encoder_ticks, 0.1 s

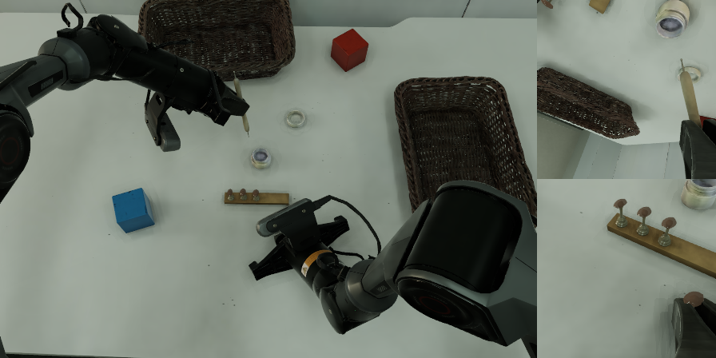R joints 62 130 -41 35 -48 -7, 277 7 17, 67 39 -63, 50 -87 0, 7. L joints -11 124 -86 -55 52 -102, 433 77 138, 11 -69 -72, 83 46 -31, 8. Camera 0 6 751, 45 3 -90, 2 -100 -3
2748,3532,1579,2449,1507,1968,7,1928,3463,1071,1419,2642,889,8

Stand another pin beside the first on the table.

2752,3532,1580,2448,1508,1969,2,1928,3463,1071,1419,2642,889,0
